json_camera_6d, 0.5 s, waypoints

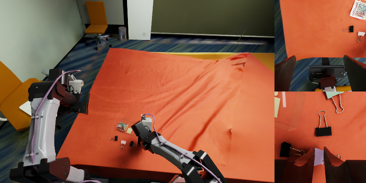R 40 304 787, 0 14 99, 100 6 -1, 16. L -299 102 630, 3 29 96, 100 4 -4, 87. Camera 823, 1 -70 -72
{"right": {"position": [0.040, 0.304, 0.787], "rotation": [0.065, -0.988, 0.142, 0.998, 0.064, -0.012], "gripper": 0.016}, "left": {"position": [-0.299, 0.102, 0.630], "rotation": [0.048, -0.955, 0.292, 0.999, 0.038, -0.039], "gripper": 0.087}}

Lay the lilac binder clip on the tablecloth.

{"right": {"position": [0.038, 0.316, 0.794], "rotation": [0.037, -0.991, 0.132, 0.999, 0.037, -0.001], "gripper": 0.000}, "left": {"position": [-0.299, 0.101, 0.630], "rotation": [0.048, -0.956, 0.290, 0.999, 0.038, -0.039], "gripper": 0.087}}
